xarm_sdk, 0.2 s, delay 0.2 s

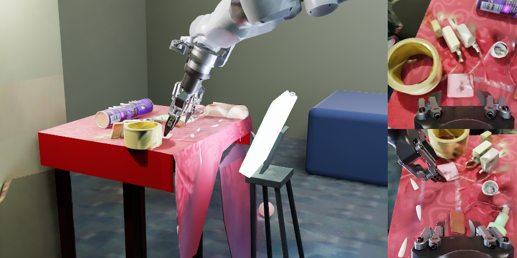R 665 11 22, 2 53 -85, 100 -3 1, 41. L 631 134 19, 41 13 -90, 30 -96 0, 64. Camera -10 1180 347, 46 -85 -26, -88 -47 0
right.set_servo_cartesian([665.4, 11.3, 21.9, 179.6, -32.0, 88.6])
right.set_gripper_position(390)
left.set_servo_cartesian([631.3, 134.5, 19.1, -179.7, -25.3, 17.1])
left.set_gripper_position(609)

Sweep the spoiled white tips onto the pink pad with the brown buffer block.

right.set_servo_cartesian([664.7, 10.5, 13.8, 179.7, -32.0, 88.4])
right.set_gripper_position(381)
left.set_servo_cartesian([631.2, 132.4, 13.0, -179.7, -25.3, 16.9])
left.set_gripper_position(606)
